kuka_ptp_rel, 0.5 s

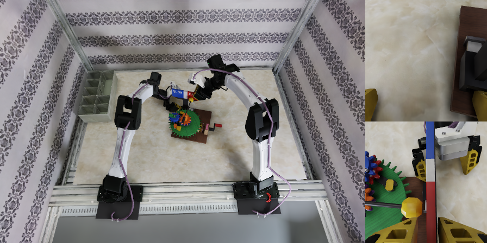R joints 22 121 111 -56 -31 -49, 432 -49 165, 14 61 -78, 97 -24 -2, 17. L joints -12 151 120 -38 58 65, 498 32 21, -2 -86 -51, -100 2 1, 89. Camera -177 22 957, 50 0 -87, -2 -100 -1

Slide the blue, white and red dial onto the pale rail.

R: PTP_REL {A1 -5.84, A2 -6.25, A3 -4.93, A4 -4.10, A5 -4.52, A6 -7.75}
R: GRIP(34.4)
L: PTP_REL {A1 -0.09, A2 0.10, A3 0.26, A4 -0.02, A5 -0.04, A6 -0.16}
L: GRIP(89.7)
